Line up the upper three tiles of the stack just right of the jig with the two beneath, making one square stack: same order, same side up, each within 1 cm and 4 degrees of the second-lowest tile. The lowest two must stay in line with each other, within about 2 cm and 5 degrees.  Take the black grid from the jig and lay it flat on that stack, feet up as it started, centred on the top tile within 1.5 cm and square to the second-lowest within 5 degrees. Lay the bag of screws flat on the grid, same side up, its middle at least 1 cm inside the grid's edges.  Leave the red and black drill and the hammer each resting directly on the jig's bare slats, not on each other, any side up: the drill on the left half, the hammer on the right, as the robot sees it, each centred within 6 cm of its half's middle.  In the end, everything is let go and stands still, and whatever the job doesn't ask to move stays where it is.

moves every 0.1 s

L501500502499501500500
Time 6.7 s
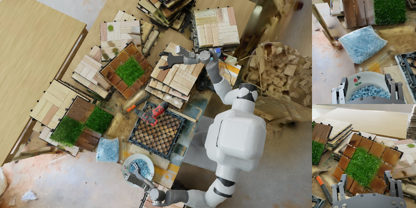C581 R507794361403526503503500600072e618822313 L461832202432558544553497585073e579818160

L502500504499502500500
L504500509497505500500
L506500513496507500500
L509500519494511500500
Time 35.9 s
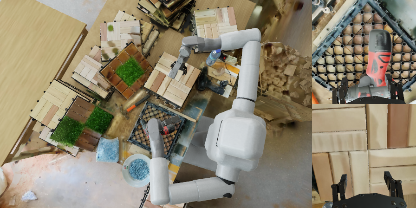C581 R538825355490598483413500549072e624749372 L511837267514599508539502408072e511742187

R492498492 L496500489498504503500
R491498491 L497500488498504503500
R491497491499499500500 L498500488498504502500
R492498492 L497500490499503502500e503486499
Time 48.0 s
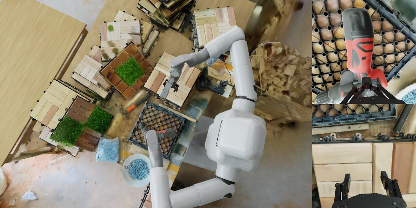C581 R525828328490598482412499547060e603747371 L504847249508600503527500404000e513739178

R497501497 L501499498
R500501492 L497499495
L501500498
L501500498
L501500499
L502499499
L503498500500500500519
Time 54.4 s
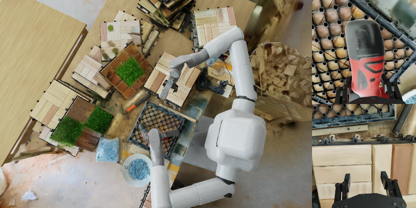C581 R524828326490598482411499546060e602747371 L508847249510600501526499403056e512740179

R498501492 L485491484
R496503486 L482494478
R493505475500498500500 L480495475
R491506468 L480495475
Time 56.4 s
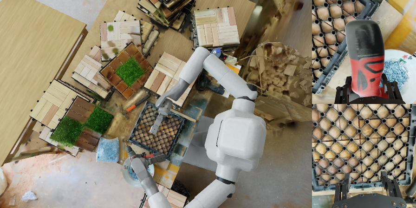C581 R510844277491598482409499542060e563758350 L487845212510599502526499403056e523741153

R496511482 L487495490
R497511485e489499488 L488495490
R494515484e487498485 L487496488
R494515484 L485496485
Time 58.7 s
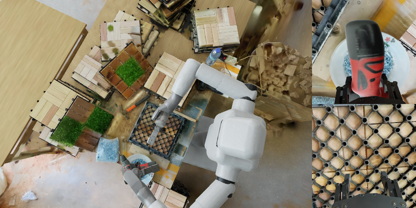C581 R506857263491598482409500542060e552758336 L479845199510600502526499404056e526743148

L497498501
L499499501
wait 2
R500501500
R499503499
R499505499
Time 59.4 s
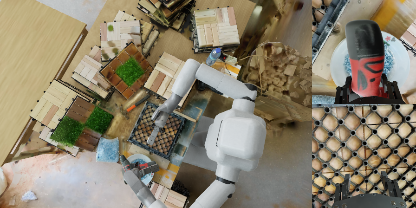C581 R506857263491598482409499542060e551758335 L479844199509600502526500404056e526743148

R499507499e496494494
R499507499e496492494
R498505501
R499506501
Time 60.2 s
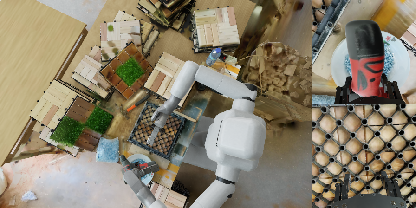C581 R505862262491598481409500542060e550757332 L478844199509600502526500404056e526743148

R499504501
R500504501
R500500500
hold
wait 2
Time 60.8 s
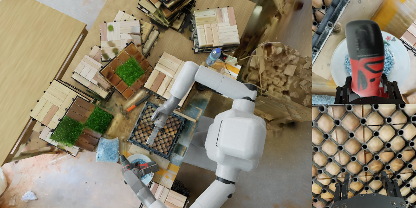C581 R505863262491598482409500542060e549756331 L478844199509600502526500404056e526743148

R500500500500500500460
R500500500500500500460
R501502500500500500460
R501502500500500500460
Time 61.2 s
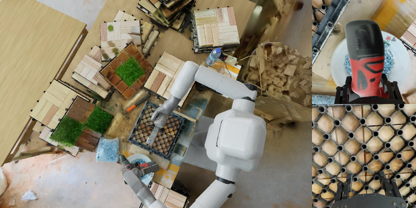C581 R505862262491598481409500542053e549756332 L478844199509600502526500404056e526743148

R501501500500500500460
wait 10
R501499500
R501497500
R500489500
R499480500
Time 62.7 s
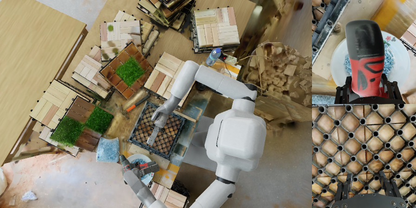C581 R506860262491598482409500542052e550755332 L478844199509600502526500404056e526743148

R498469499
R498463499
R497473499e501476500
R498473501e502474501
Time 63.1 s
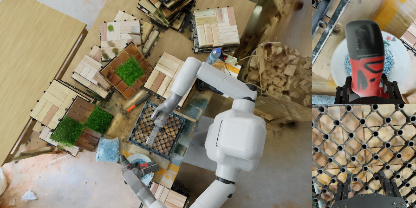C581 R505850262492598481409500542052e550748334 L478844199509600502526500404056e526743148

R500468505
R498469504
R501472511
R506472520e515471514
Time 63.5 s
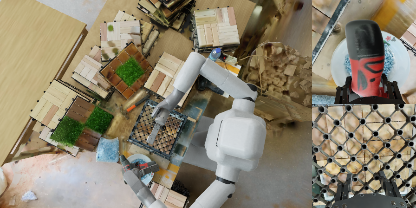C581 R507838266492598481409500542052e553739337 L478844199509600502526500404056e526743148

R503480517e511474508
R503489522 L502500504
R509493529 L505501507
R508493532 L506501509
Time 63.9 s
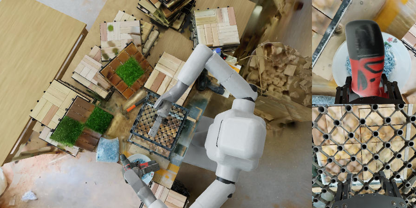C581 R509833276491598482409500542052e560732344 L479844201509600502527500404056e526743148

R509495530500501500490 L509501514
R510497533 L513502519
R511498535500502500490 L516502522
R506498521 L510502513
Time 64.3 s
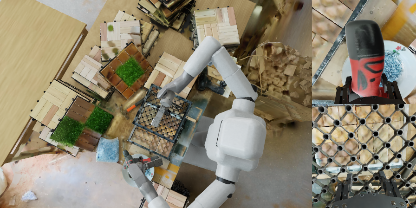C581 R513833289491598482410500544052e568729352 L484845208509600502527500404056e524742150

R506498520 L511502515
R509498528 L514503520
R510498535 L519503526
R506498521 L512503516
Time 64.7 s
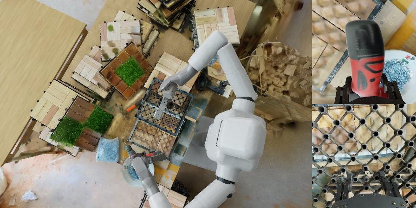C581 R517833299491598482410500544052e576728357 L488845216508600502527500404056e522742154

R506498521500502501490e518507514 L512503515
R509498528e525510519 L515503520
R511499533 L519503526
R506499519 L512503516
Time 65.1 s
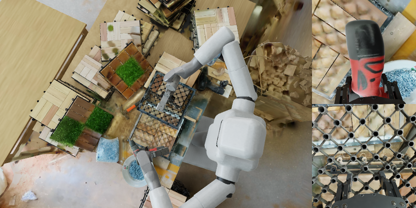C581 R520833310490598482411499545052e585731363 L493846224509600503527500404056e520742158

R505498521500502500490 L512503515
R508498528e526512514 L515503520
R510499535e532517516 L520503526
R507499519 L512503515
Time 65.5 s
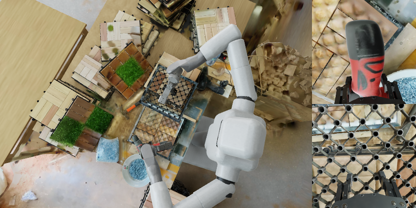C581 R524833321490598483411499546052e594734368 L498847231508600502527500404056e517742163

R506499519 L512503514
R508499528500501500490 L514503519e493496519
R509498536e529514509 L519503526e492496524
R505498522e520515507 L511503513
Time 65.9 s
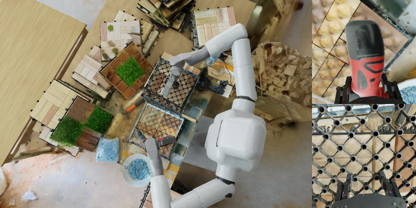C581 R527833332490598483411499546052e603737370 L503847239509600503526500404056e515741169

R505500519499502501490 L509506510
R508500527499501500490 L511509513
R508499531 L513509516
R504499518e514509502 L507505508
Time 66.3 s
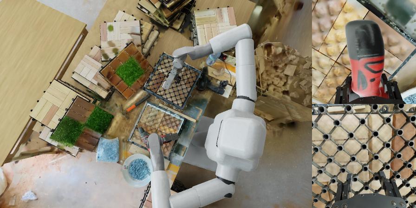C581 R530833342490598482412500547052e609740372 L507850244509600502526500403056e513743174

R503502513e510511502 L504510504
R504505513500502500490 L502516503
R504506515 L504517502
R501502508 L503511499
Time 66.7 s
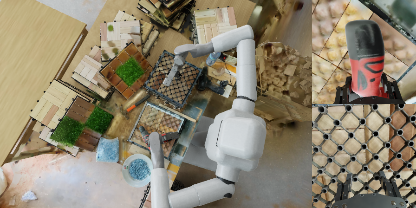C581 R531835346490598483413499548052e612743372 L508854246509600503526501404056e512745176

R501503503 L502509499
R500505501 L500510499
R500505501 L501511498
R500504501 L501510498
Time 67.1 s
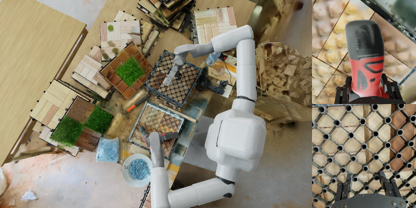C581 R532837347490598483413500549052e612743372 L508857246509600503526500404056e512747177

R500504501 L502509498
R500503500 L501506498
R499502500 L501507498
R499503500 L501508498
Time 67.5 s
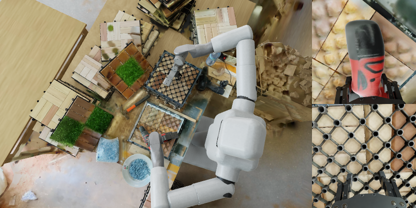C581 R532838347490598483413500549052e612743372 L508860246508600503527500404056e512748178

R499502500 L502506498
L502504498
L501502499
L502502498
L502502498
L501502498
L501502498
L501502498
L502502498
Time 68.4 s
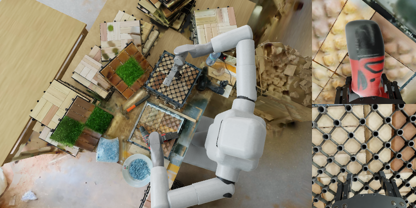C581 R532838347490598482413500549052e612743372 L508860246509600503527500404056e511748178

R500501501500500500514 L502502498499499499517
R500501501500500500512 L501502498499499499517
R500501500500500500510 L501502499499500500515
L502503498
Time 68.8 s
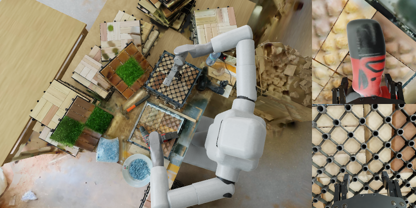C581 R532838348490598483413500549063e612743372 L507860246508600503527500404072e511748178

L503503497
L503503497
L503502497
L502502497
L503503497
R500498500 L503500497
R500495500 L503497497
R499488500 L502489497
R497483501 L502483497
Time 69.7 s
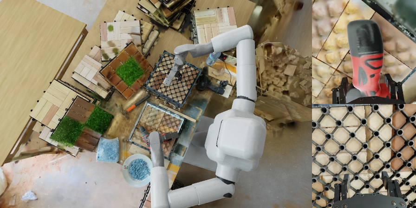C581 R532836347491598482413501549063e612743372 L508856246508600502527500404072e512746177

R489479498499501502500 L499476498501498500500
R482478495498502503500 L497472498501497501500
R473482492497502503500 L491474499501495503500
R468486490496502503500 L488479501502494504500
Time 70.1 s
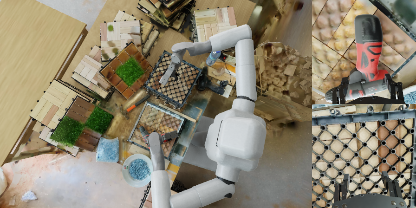C581 R524828344487597478414500551063e608741372 L504845247505600505532503405072e514741173

R475492493497502502500 L492486499502495502500
R475495493497502502500 L490490499503493503500
R469495491496503503500 L486491499503491504500
R466495489496503504500e478506497 L485490500503491504500
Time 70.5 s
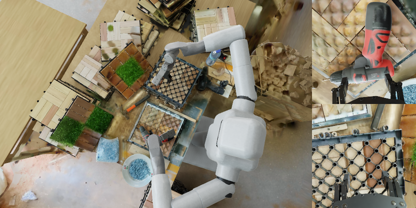C581 R512825340482595473416499554063e599740370 L499840247498599510542510410072e515739170

R466497488496503503500e478509496 L481493501504490505500
R467499486495504502500 L477495501504489506500
R471499488496503502500 L480497499503491505500
R473502488497503503485 L475501500504490505500
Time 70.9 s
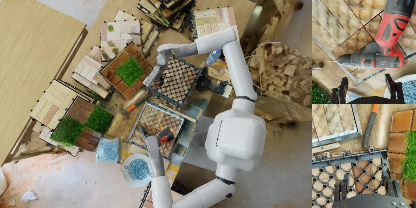C581 R499825334477592469418500558061e591743368 L489837249487598515552520417072e516739168

R472505485497504503485 L468504500505488506500
R480505488498503501490 L476506498503491504500
R484507489499504501500 L477508498502491504500
R482509487499505502500 L470510500504489505500
